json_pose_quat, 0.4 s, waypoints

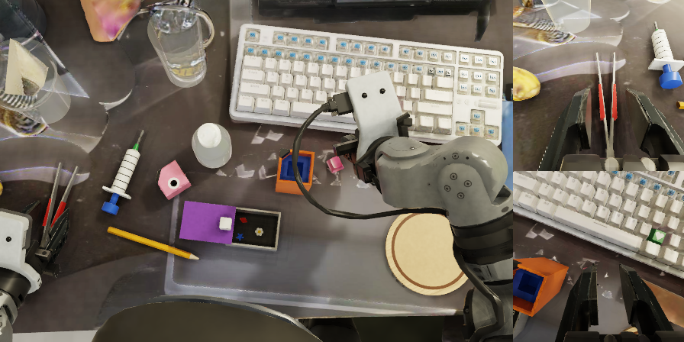R 312 -98 61, 44 19 -88, 39 -92 0, 22. L 175 277 19, 86 -7 -51, -9 -100 0, 35. Camera 100 0 729, 23 3 -97, 14 -99 0
{"right": {"position": [0.312, -0.098, 0.061], "rotation": [0.051, -0.950, -0.193, -0.239], "gripper": 0.022}, "left": {"position": [0.175, 0.277, 0.019], "rotation": [0.021, 0.869, -0.038, 0.493], "gripper": 0.035}}

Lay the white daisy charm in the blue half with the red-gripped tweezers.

{"right": {"position": [0.298, -0.088, 0.057], "rotation": [0.060, -0.941, -0.235, -0.237]}, "left": {"rotation": [0.019, 0.872, -0.036, 0.488], "gripper": 0.036}}
